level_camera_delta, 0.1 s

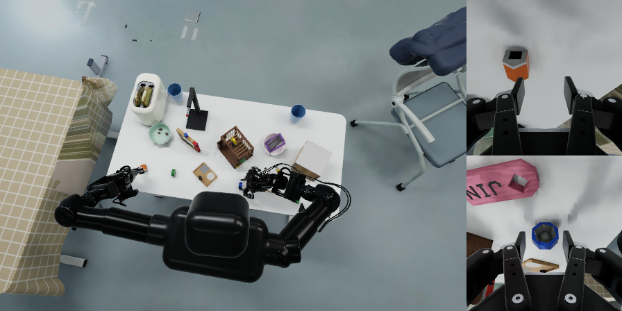R 33 1415 258, -57 82 10, -17 1 -99, 47. L -506 1379 324, -11 91 41, -97 0 -25, 46. Camera 1444, -1 96 28, 100 1 0

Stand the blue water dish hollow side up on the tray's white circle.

R499508500500500500499 L500500500500500500501
